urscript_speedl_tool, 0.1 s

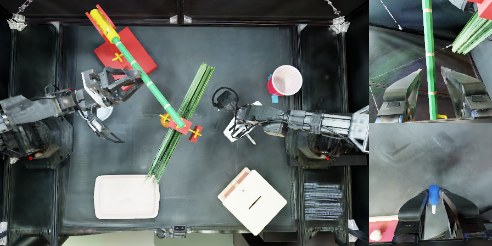R 219 966 48, 6 99 -9, 75 2 66, 16. L -94 653 150, 96 -8 26, 13 97 -18, 33. Camera 1005, 2 100 6, 100 -2 0

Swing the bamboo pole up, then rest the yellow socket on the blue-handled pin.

speedl(in_tool([0.087, 0.004, -0.034, 0.28, 0.18, 0.56]), a=5) # right
rq_move(255) # right
speedl(in_tool([-0.002, -0.002, 0.013, 0.00, -0.04, 0.00]), a=5) # left
rq_move(159) # left
